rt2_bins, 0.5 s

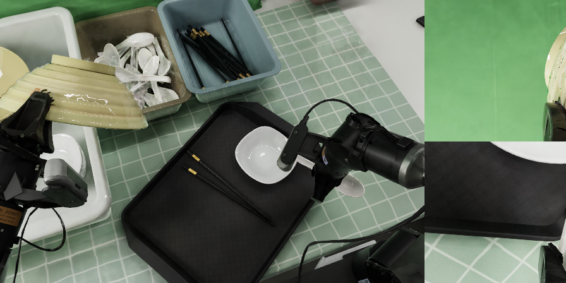R 190 -272 84, 12 -16 -98, 69 -70 20, 18. L 313 152 355, 87 -49 6, 6 -2 -100, 4. Camera 7 21 749, 43 -14 -89, -31 -95 0

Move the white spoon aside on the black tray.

0 124 86 127 127 129 107 255 128 128 128 128 128 128 255
